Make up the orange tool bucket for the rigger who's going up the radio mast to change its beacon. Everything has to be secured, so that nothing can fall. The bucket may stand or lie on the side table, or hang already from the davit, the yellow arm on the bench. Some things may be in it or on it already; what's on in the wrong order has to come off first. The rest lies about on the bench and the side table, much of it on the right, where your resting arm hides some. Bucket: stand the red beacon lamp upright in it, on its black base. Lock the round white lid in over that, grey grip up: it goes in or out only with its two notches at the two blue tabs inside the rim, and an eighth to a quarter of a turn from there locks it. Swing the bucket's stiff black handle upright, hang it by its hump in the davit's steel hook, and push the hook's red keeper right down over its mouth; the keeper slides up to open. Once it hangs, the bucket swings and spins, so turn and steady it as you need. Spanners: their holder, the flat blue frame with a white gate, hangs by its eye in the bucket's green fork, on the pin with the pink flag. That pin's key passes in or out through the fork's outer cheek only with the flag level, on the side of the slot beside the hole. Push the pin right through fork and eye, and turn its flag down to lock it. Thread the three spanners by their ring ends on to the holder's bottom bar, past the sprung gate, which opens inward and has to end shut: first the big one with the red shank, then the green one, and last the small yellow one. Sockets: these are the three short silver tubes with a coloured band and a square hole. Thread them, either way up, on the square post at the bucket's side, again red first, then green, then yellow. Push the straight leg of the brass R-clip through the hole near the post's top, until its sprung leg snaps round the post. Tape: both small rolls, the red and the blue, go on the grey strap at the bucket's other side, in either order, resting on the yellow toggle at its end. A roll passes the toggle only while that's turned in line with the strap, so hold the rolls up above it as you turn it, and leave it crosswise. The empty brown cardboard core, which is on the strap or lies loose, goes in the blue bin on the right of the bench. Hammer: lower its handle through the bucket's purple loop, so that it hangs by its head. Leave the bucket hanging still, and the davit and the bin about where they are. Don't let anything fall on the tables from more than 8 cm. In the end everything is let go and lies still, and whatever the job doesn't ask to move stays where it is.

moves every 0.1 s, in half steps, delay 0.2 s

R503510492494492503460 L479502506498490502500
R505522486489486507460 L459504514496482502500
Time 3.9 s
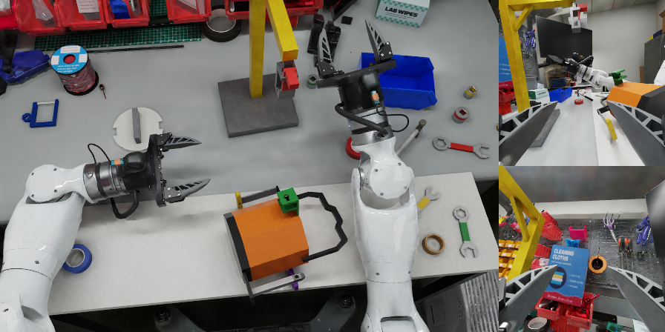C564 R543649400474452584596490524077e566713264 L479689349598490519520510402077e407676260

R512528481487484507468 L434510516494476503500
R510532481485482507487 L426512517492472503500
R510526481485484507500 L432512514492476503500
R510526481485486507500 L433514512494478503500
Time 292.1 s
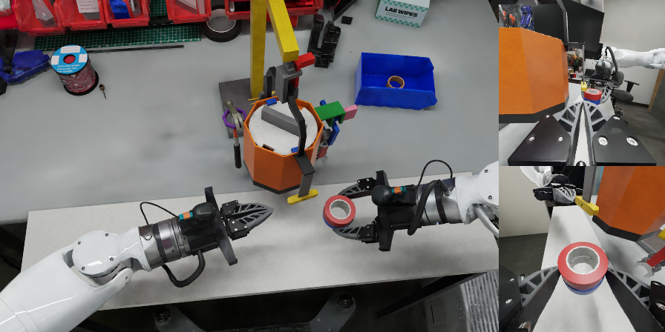C564 R541692324419558509513502599058e634648246 L510683321594504535535492407000e394647240

R483406531502516502490
R474436520494514501490
R473466506488510501490
R480486500490506501490
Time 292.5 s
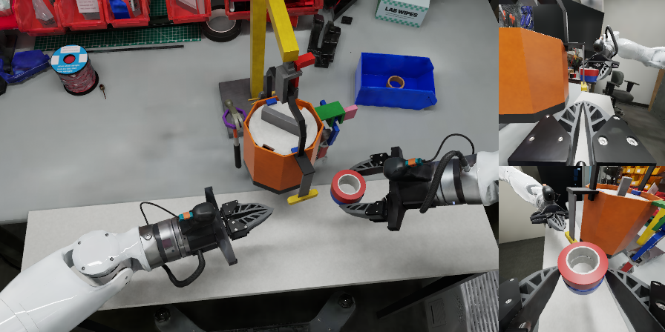C564 R539675329421559516524507597058e634647248 L510683321594504535535492407000e394647240

R483492507
R485494509
R487494511
R489494511
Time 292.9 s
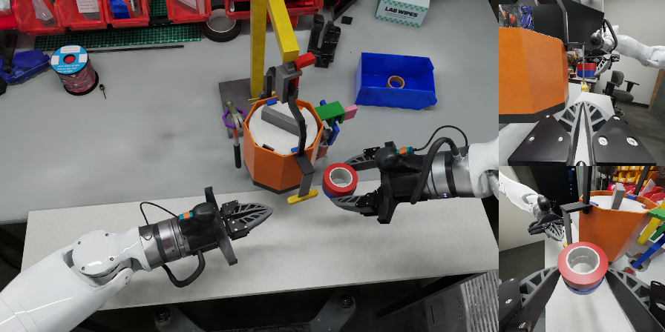C564 R535674330421559515526510596058e633646252 L510683321594504535535492407000e394647240

R487494509
R487494509
R491494507
R496496504
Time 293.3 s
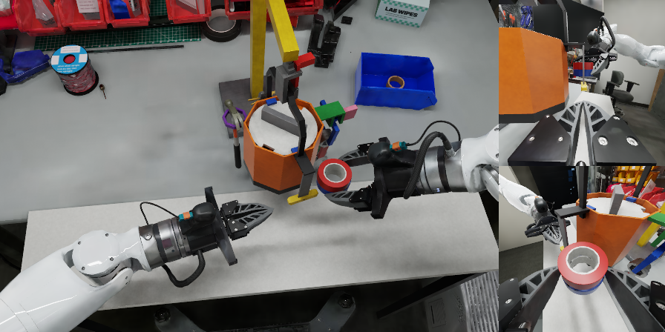C564 R533674332421559515526510596058e632646254 L510683321594504535535492407000e394647240

R498496502
R498496500
R498496500
R500496500
R500496500
R498496500
R498496500
R498496500
R498496500
R498496500
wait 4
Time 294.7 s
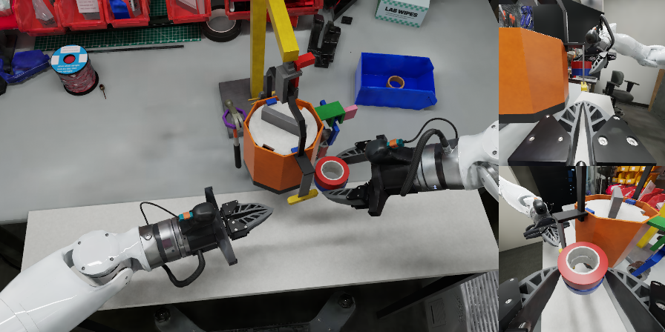C564 R533674332421559515526510596058e632646255 L510683321594504535535492407000e394647240

R498498498 L510498503498496500500
R494498495 L522496504498492500500
R493498493498500500490 L532496501498492502500
R491498491 L538496501496492502500
R491498491498500502490 L536494503
R491498491 L532494503
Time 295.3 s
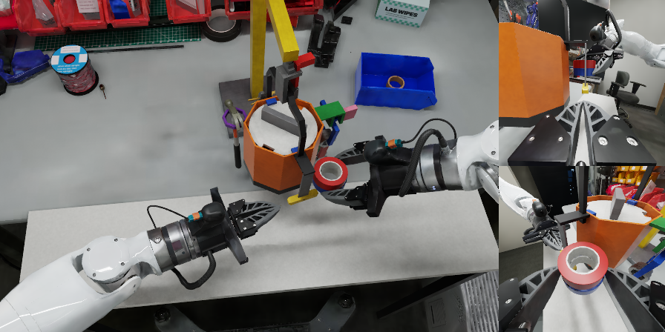C564 R532673331421559515526511596058e632646255 L515682323591505542542490410000e394647242

R496500496 L518488504
L506480501
L504476502
L504472504
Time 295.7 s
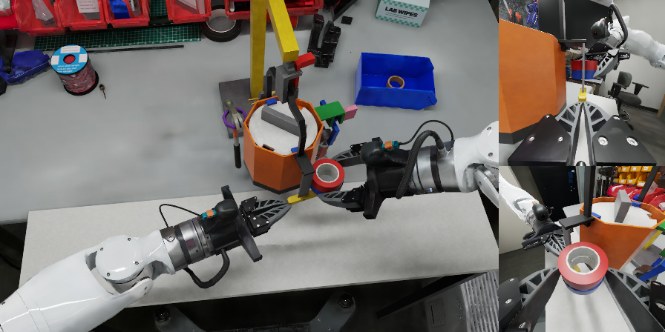C564 R530673330420559515526511596058e632646255 L519680323591506541542490410000e395646244

L507470507
L511472509
L513474509
L516480505
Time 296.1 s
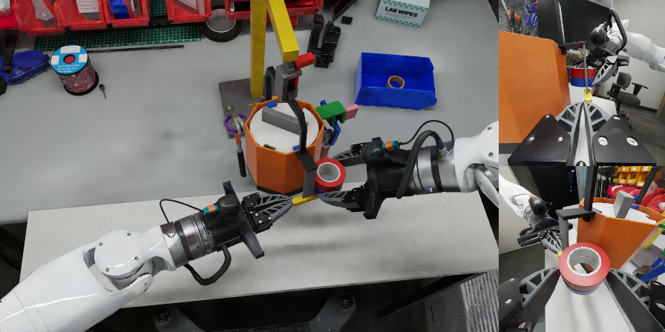C564 R530673330420559515526511596058e632646255 L520676325591506542542490410000e395645245

L510490501
L506496499
L494500495
L485500493
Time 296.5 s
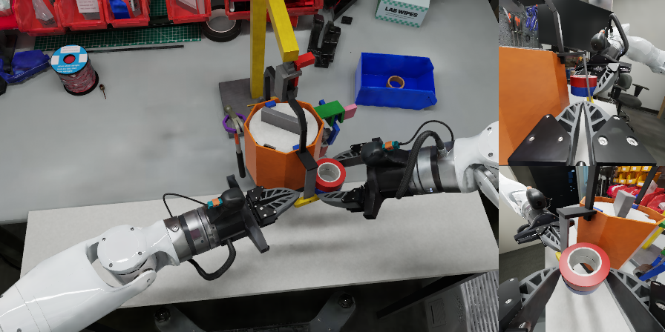C564 R530673330420559515526511596058e632646255 L522674325591505542542490410000e395645245

L473502490
L465504489
L463510489
L467514491
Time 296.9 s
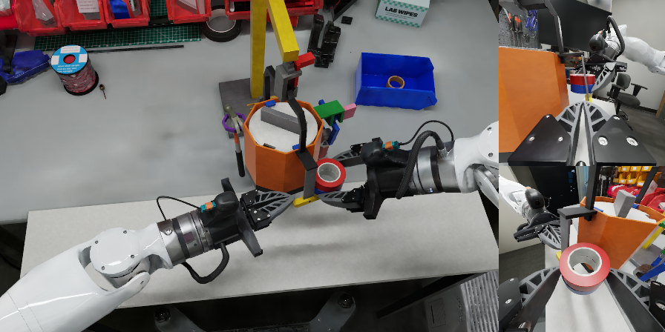C564 R530673330420559515526511596058e632646255 L517674323591505541541490409000e394646241

L475514492
L480514494
L484514497
L486512497
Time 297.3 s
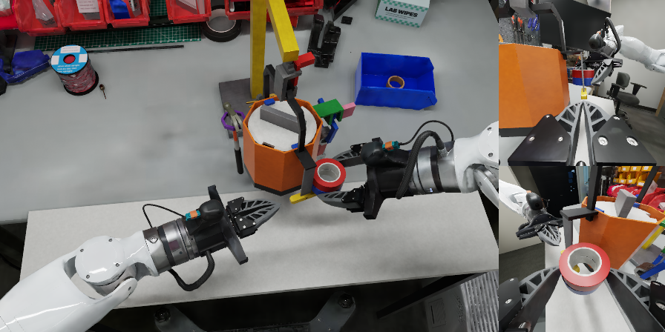C564 R530673330420559515526511596058e632646255 L512677321591505541541490410000e393647235

L488512497
L490512497
L490512495
L490510495
